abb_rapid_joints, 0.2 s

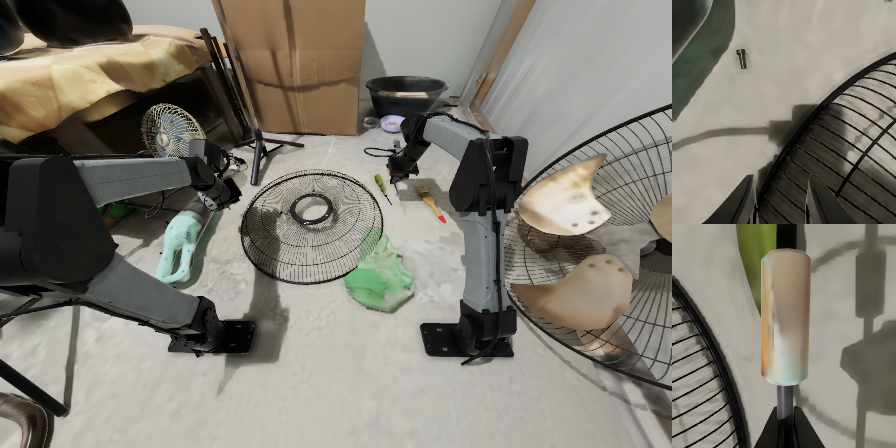R joints 8 137 127 -66 -10 6, 514 -208 83, 22 20 -96, 7 -98 -19, 5. L joints 4 91 60 -30 -10 -30, 380 366 100, 47 21 -86, 57 -81 11, 25. Camera -69 -3 548, 62 2 -78, 1 -100 -1
T_ROB_R: MoveAbsJ [7.9,136.8,127.0,-65.8,-9.8,6.3], vmax, fine, tool0;
T_ROB_R: g_MoveTo 5.0;
T_ROB_L: MoveAbsJ [4.0,90.9,60.4,-30.1,-10.2,-30.2], vmax, fine, tool0;
T_ROB_L: g_MoveTo 25.2;

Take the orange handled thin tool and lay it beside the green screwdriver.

T_ROB_R: MoveAbsJ [5.3,142.2,134.5,-69.6,-7.4,-0.2], vmax, fine, tool0;
T_ROB_R: g_MoveTo 0.0;
T_ROB_L: MoveAbsJ [4.3,97.0,62.6,-25.7,-18.0,-34.8], vmax, fine, tool0;
T_ROB_L: g_MoveTo 26.2;
